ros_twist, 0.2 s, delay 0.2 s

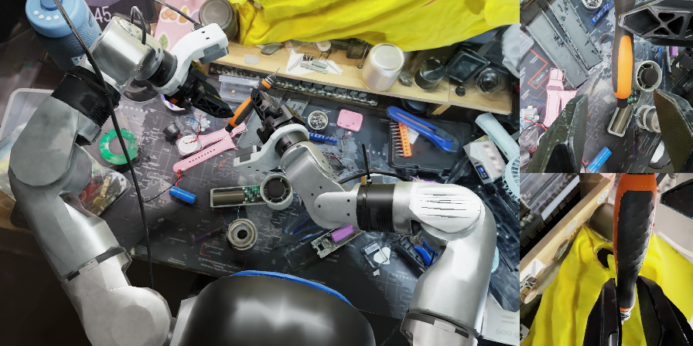R 359 90 177, 74 59 -33, -12 59 80, 13. L 327 145 179, 4 -65 -76, -69 -57 44, 44. Camera 86 26 737, 26 6 -96, 23 -97 0

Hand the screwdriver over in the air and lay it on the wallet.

right_twist: {linear: {x: 0.000, y: 0.000, z: 0.000}, angular: {x: 0.00, y: 0.00, z: 0.00}}
right_gripper: {position: 0.000}
left_twist: {linear: {x: -0.005, y: 0.001, z: 0.000}, angular: {x: -0.01, y: 0.02, z: 0.00}}
left_gripper: {position: 0.044}
